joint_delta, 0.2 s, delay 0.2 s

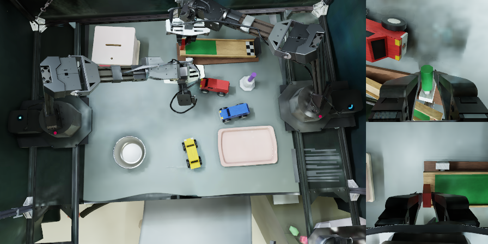R joints -33 31 -21 7 71 57, 255 -5 103, 0 17 -99, 0 -99 -17, 13. L joints 12 26 3 19 44 87, 156 -26 44, 27 -25 -93, 0 97 -26, 18. Camera -213 25 1029, 18 -1 -98, -6 -100 0

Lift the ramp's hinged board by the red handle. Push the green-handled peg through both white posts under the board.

R500500500500500500487 L519501501496482512482
